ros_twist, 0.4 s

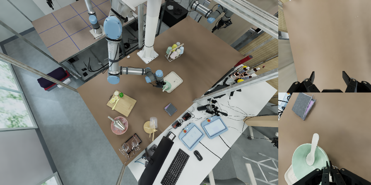R 539 -249 90, 23 19 -95, -74 -60 -30, 6. L 447 815 275, -3 15 -99, -20 -97 -14, 88. Camera 701 -768 1222, -23 19 -95, 64 77 0

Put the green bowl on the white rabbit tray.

right_twist: {linear: {x: -0.012, y: 0.092, z: -0.058}, angular: {x: 0.00, y: 0.00, z: 0.00}}
right_gripper: {position: 0.000}
left_twist: {linear: {x: 0.000, y: 0.000, z: 0.000}, angular: {x: 0.00, y: 0.00, z: 0.00}}
left_gripper: {position: 0.088}
